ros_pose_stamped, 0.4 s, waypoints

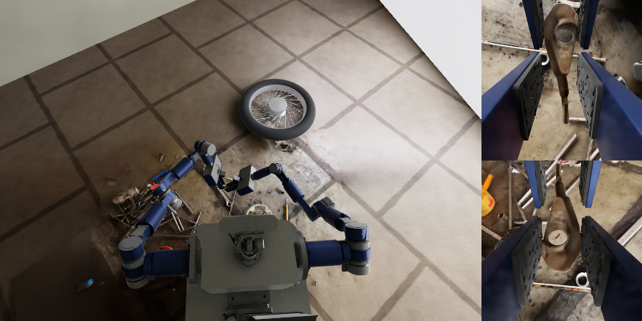R 443 65 247, -2 76 -64, 95 -19 -25, 27. L 455 102 260, -29 -29 -91, -95 18 25, 24. Camera -140 31 1600, 49 -3 -87, -6 -100 0
right_pose: {position: {x: 0.4429, y: 0.0653, z: 0.2472}, orientation: {x: -0.732, y: -0.535, z: -0.240, w: 0.347}}
right_gripper: {position: 0.0265}
left_pose: {position: {x: 0.4545, y: 0.1016, z: 0.2605}, orientation: {x: 0.639, y: -0.740, z: 0.013, w: 0.208}}
left_gripper: {position: 0.0239}

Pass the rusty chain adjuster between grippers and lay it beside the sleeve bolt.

right_gripper: {position: 0.0000}
left_pose: {position: {x: 0.4645, y: 0.1115, z: 0.3005}, orientation: {x: 0.639, y: -0.740, z: 0.012, w: 0.210}}
left_gripper: {position: 0.0518}
